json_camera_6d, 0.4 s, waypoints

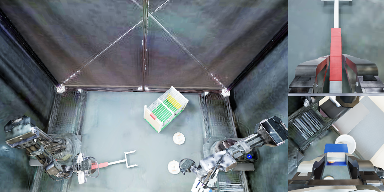R 283 427 811, 20 75 63, -70 56 -44, 38. L -274 405 1030, 68 17 71, 22 88 -43, 19. Camera 1144, 2 -44 -90
{"right": {"position": [0.283, 0.427, 0.811], "rotation": [0.683, 0.352, -0.640, -0.701, 0.561, -0.439], "gripper": 0.038}, "left": {"position": [-0.274, 0.405, 1.030], "rotation": [0.696, -0.444, -0.564, 0.217, 0.879, -0.425], "gripper": 0.019}}

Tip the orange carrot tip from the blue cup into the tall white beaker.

{"right": {"position": [0.290, 0.510, 0.768], "rotation": [0.407, 0.327, -0.853, -0.866, 0.434, -0.246], "gripper": 0.027}, "left": {"position": [-0.274, 0.405, 1.031], "rotation": [0.696, -0.445, -0.563, 0.217, 0.878, -0.426], "gripper": 0.000}}
